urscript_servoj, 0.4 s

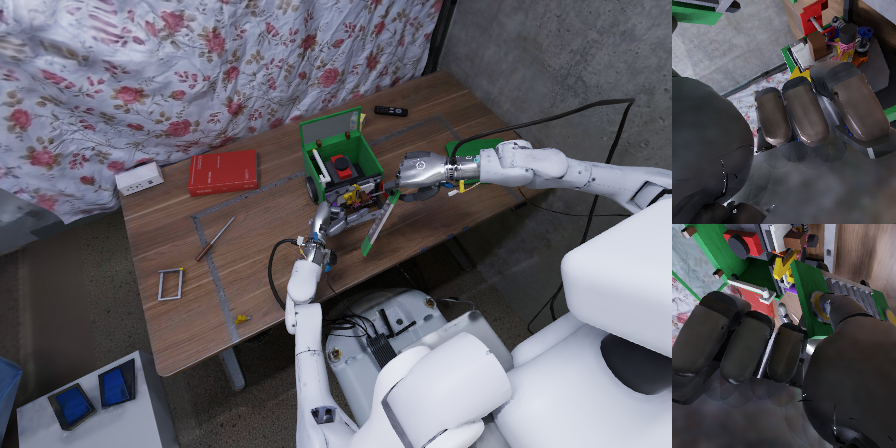R joints -50 -69 -20 -147 -38 1 30, 415 -29 246, 37 10 -92, -71 -61 -35, 9, tips -57 -152 228, -58 -170 226, -25 -142 141, -5 -144 132, 11 -151 128. L joints 68 34 12 -103 -23 -15 -21, 455 54 210, -16 -99 1, 92 -15 -36, 91, tips -83 113 215, -89 222 218, -35 149 126, -22 154 116, -3 163 109. Camera 30 341 963, 46 -23 -86, -45 -89 0
servoj([-0.8777, -1.2005, -0.3481, -2.5582, -0.6644, 0.0202, 0.5245]) # right
rq_move(230) # right
set_thumb([-0.057, -0.152, 0.228]) # right
set_index([-0.058, -0.170, 0.226]) # right
set_middle([-0.025, -0.142, 0.141]) # right
set_ring([-0.005, -0.144, 0.132]) # right
set_little([0.011, -0.151, 0.128]) # right
servoj([1.1910, 0.5856, 0.2151, -1.7959, -0.3958, -0.2615, -0.3668]) # left
rq_move(7) # left
set_thumb([-0.083, 0.113, 0.215]) # left
set_index([-0.089, 0.222, 0.218]) # left
set_middle([-0.035, 0.149, 0.126]) # left
set_ring([-0.022, 0.154, 0.116]) # left
set_little([-0.003, 0.163, 0.109]) # left

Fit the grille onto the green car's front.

servoj([-0.9979, -1.1218, -0.3455, -2.4999, -0.6366, -0.1273, 0.4747]) # right
rq_move(255) # right
servoj([1.2747, 0.6257, 0.1643, -1.8340, -0.4070, -0.2543, -0.3453]) # left
rq_move(1) # left
